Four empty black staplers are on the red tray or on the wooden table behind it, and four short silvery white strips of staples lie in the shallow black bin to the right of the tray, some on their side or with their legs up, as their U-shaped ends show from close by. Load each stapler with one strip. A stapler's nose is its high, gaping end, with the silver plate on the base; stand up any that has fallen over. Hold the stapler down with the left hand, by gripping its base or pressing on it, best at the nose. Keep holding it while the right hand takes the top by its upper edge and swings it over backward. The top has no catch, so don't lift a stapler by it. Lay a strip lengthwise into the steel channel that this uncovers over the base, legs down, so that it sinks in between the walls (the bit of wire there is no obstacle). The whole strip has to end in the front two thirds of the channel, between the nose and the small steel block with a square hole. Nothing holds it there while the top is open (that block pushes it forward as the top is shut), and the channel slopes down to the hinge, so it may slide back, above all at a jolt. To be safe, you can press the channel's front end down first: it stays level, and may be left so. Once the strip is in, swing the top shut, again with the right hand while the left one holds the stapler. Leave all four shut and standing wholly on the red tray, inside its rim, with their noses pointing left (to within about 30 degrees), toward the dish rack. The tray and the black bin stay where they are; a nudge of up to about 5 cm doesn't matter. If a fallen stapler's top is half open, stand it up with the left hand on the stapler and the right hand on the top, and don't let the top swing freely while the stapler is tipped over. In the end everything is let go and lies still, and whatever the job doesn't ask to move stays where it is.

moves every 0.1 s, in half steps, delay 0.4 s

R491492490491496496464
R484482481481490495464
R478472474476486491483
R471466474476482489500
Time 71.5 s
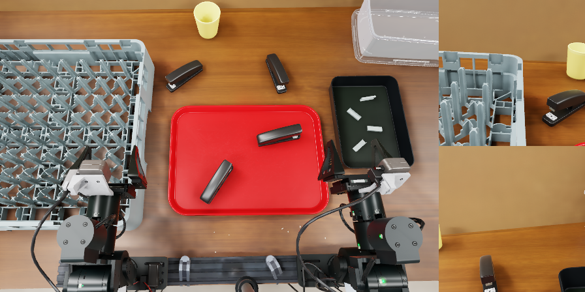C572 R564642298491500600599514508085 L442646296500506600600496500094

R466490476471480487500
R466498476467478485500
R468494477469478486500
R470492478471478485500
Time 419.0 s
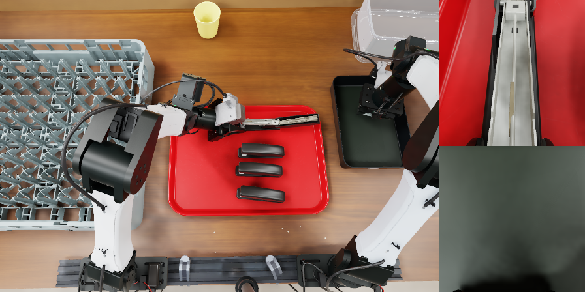C572 R600694337502600509597500475039 L515693327588548504505500400029

R497474497537496493500 L504502489
R498472495536496494500 L504502489
R498472495536496494500 L504502489
R500472496536496494500 L504502489
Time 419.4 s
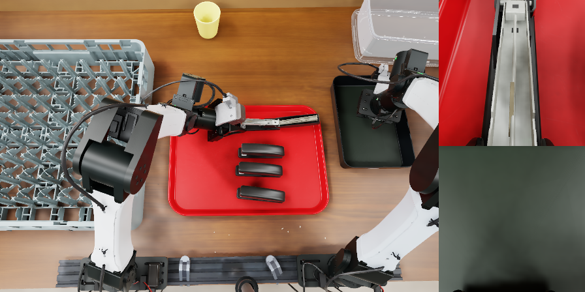C572 R600694337508595529597499475039 L515693327588548504505500400029

R500472496536496494500 L504502489
R501472496536496494500 L504502489
R501472496534496494500 L504502489
R503474497533496493500 L504502489
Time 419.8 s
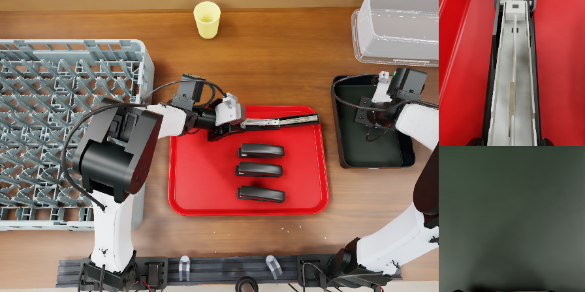C572 R600694337512587548597500475039 L515693327588548504505500400029

R504474500533496493500 L504502489
R504476501533496493500 L504502489
R504480501530498494500 L504502489
R503496499521498495500 L504502489
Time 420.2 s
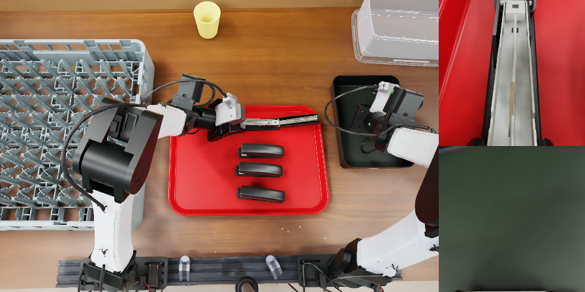C572 R599694337515575564597501476039 L515693327588548504505500400029

R504512495511498498500 L504502489
R504514495506498500500 L504502489
R505508498 L504502489
R506502500 L504502489
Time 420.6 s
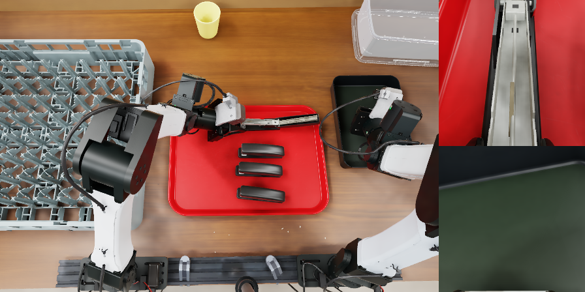C572 R599691338518560578597500477039 L515693327588548504505500400029

R506502502 L504502489
R506506500 L504502489
R507506498 L504502489
R505506498 L504502489
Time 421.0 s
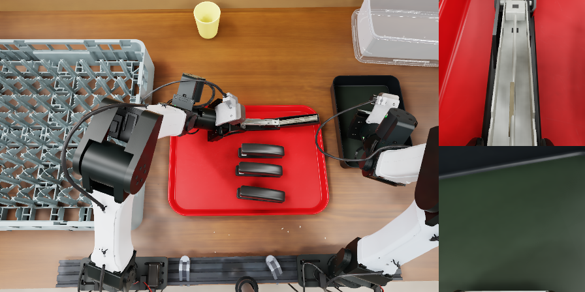C572 R599693337518558579598501478039 L515693327588548504505500400029

R506506496 L504502489
R506506496 L504502489
R506506496 L504502489
R506506496 L504502489
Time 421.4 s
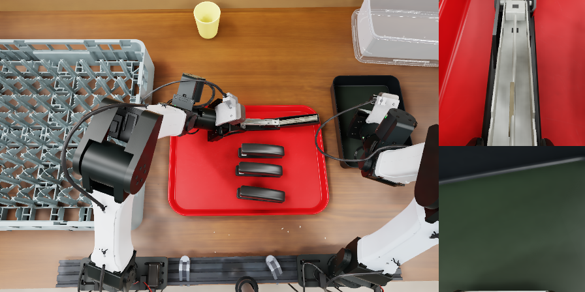C572 R599693338517557580598501478039 L515693327588548504505500400029

R506504496 L504502489
R506504496 L504502489
R505504498 L504502489
R505504498 L504502489
R503504497 L504502489
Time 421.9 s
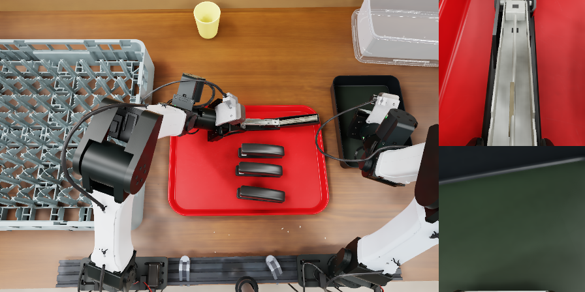C572 R599693338517557580598501479039 L515693327588548504505500400029

R504502500 L504502489
L504502489
L504502489
L504502489
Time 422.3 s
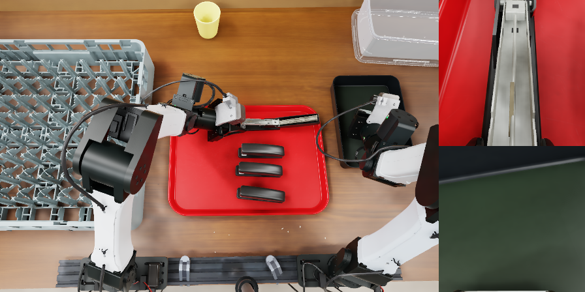C572 R599693338516557581598501479039 L515693327588548504505500400029

L504502489
R502500501500502500514 L504502489
R500500500500502500513 L504502489
R501502498500502500507 L504502489
R501502496 L504502489
R501504496 L504502489
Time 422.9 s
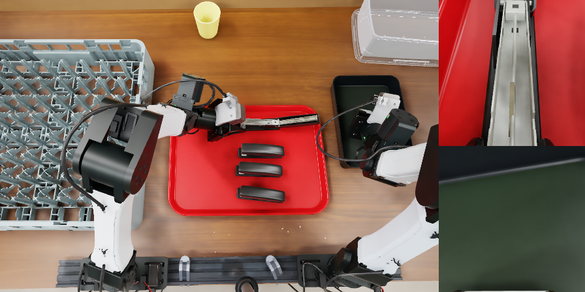C572 R600693338516557580598501479044 L515693327588548504505500400029

R501504496 L504502489
R501504496 L504502489
R501504496 L504502489
R515466501503502499500 L504502489
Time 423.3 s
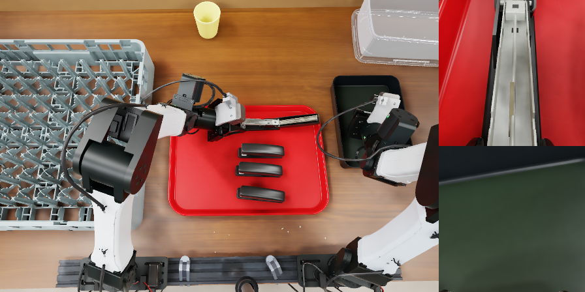C572 R600693338516557580598501479051 L515693327587548504505500400029

R525430507506504496500 L504502489
R525422512505488491500 L504502489
R516422525507470488500 L504502489
R505416543510452485500 L504502489
R494410549513440483500 L504502489
R491406552516434480500 L504502489
R490402554518432481500 L504502489
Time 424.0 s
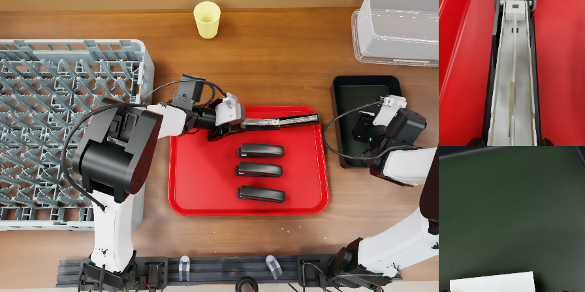C572 R604694333517566573597501477051 L515693327587548504505500400029

R490400554519430479500 L504502489
R493402553520430480500 L504502489
R495408552522430481481 L504502489
R497418548520430482481 L504502489
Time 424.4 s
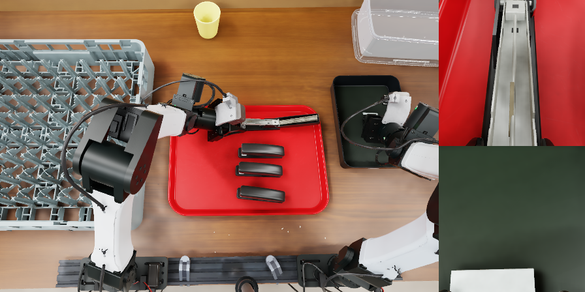C572 R605693333501573568600500499051 L515693327587548504505500400029

R498434544517430483491 L504502489
R500444540516430485500 L504502489
R504448540518432486500 L504502489
R506450541520432486500 L504502489
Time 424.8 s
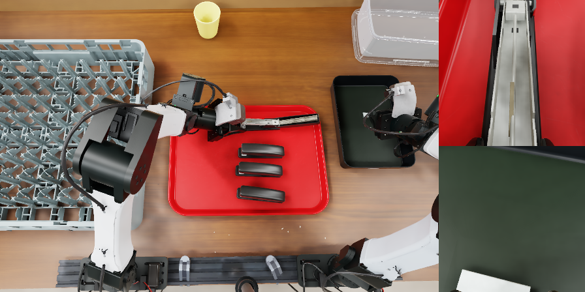C572 R606687335483578560596499529033 L515693327587548504505500400029

R506454541521432484500 L504502489
R504460540523434485500 L504502489
R504464540522434487500 L504502489
R505470538520436486500 L504502489
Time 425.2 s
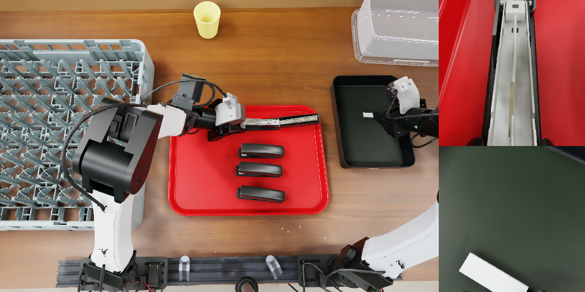C572 R607687334468582546584502554033 L515693327587548504505500400029

R507474539520436486500 L504502489
R507478537520438486500 L504502489
R507482537518438486500 L504502489
R506486536516438485500 L504502489
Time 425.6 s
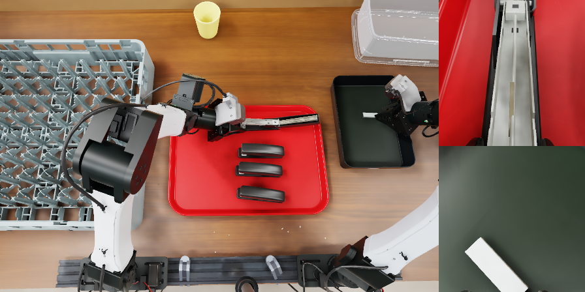C572 R607688334457585532565505576033 L515693327587548504505500400029

R503482531518448487500 L504502489
R496480526519458490500 L504502489
R492480521516464491500 L504502489
R491480518513468494500 L504502489
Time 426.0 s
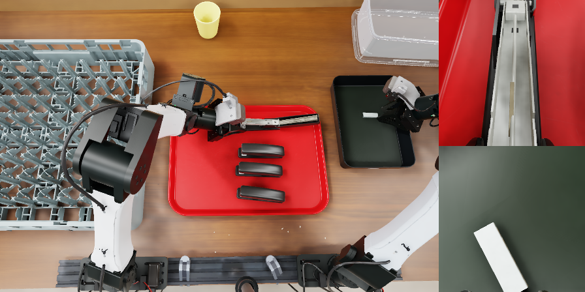C572 R609690334452586518547508588033 L515693327587548504505500400029

R488480519513470494500 L504502489
R490480526515478495500 L504502489
R492478531517484496500 L504502489
R492476533518488498500 L504502489
